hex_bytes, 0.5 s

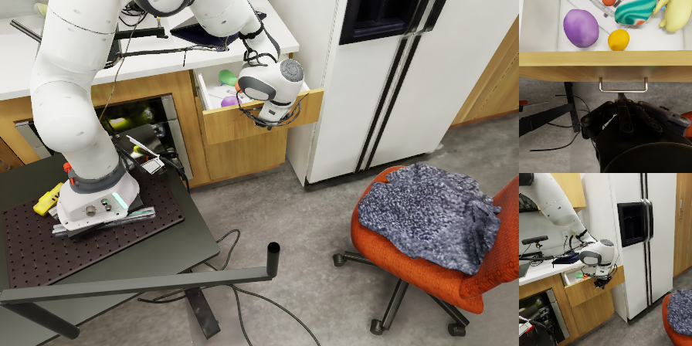R 35 803 867, -14 93 35, 95 2 32, 1. Camera 829, 0 78 63, 100 0 0

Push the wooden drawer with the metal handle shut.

B427FF9698018047FEFFF
